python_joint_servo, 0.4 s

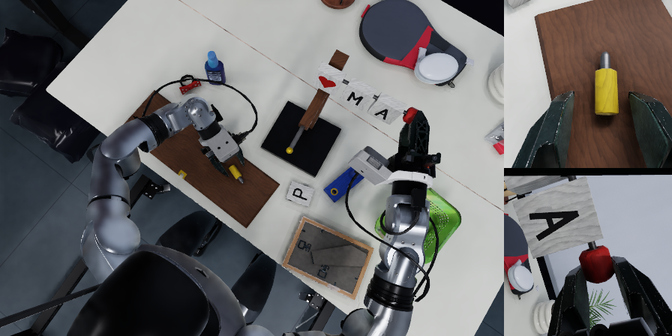R joints -65 -61 33 13 -20 -7 15, 448 -136 304, 90 44 1, 0 -1 100, 23. L joints -54 51 -59 36 -30 -24 -78, 261 101 21, -22 -72 -66, -95 31 -2, 40. Camera 137 -44 833, 18 13 -98, 59 -81 0
right.servo_j([-1.133, -1.065, 0.577, 0.234, -0.355, -0.129, 0.256])
right.gripper.move(0.023)
left.servo_j([-0.939, 0.896, -1.028, 0.626, -0.523, -0.423, -1.355])
left.gripper.move(0.040)

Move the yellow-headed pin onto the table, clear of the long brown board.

right.servo_j([-1.140, -1.064, 0.584, 0.227, -0.356, -0.119, 0.270])
right.gripper.move(0.000)
left.servo_j([-0.933, 0.892, -1.031, 0.621, -0.513, -0.413, -1.353])
left.gripper.move(0.000)
